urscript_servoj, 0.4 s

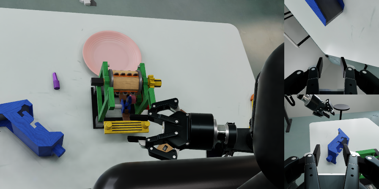R joints 43 -47 15 132 54 -9 2, 219 21 261, 22 92 -32, 97 -23 2, 45. L joints 38 42 -96 -126 67 8 39, 307 413 155, 75 16 -64, -62 51 -60, 41. Camera 3 203 857, 42 -30 -85, -15 -95 27
servoj([0.7479, -0.8271, 0.2548, 2.2974, 0.9469, -0.1513, 0.0304]) # right
rq_move(123) # right
servoj([0.6703, 0.7273, -1.6824, -2.1948, 1.1615, 0.1472, 0.6779]) # left
rq_move(135) # left

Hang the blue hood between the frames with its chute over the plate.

servoj([0.7015, -0.6221, 0.2190, 2.2431, 1.1602, -0.2518, 0.1110]) # right
rq_move(121) # right
servoj([0.6770, 0.8237, -1.6520, -2.1854, 1.0970, 0.2302, 0.6425]) # left
rq_move(132) # left
